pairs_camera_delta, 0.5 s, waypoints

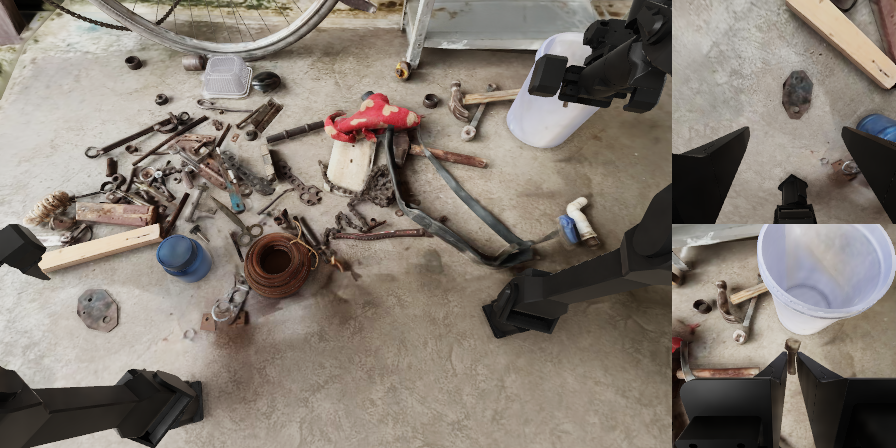R 436 -237 591, 17 -9 98, 96 23 -14, 7. L -489 114 482, 1 44 90, 61 -71 34, 86. Camera 653, 0 -42 -91

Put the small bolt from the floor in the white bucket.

R: position x=+66 y=-103 z=-24 rotation rx=+14.9 ry=+5.3 rz=+2.4 grip=-7 | L: position x=+0 y=+0 z=+0 grip=+1
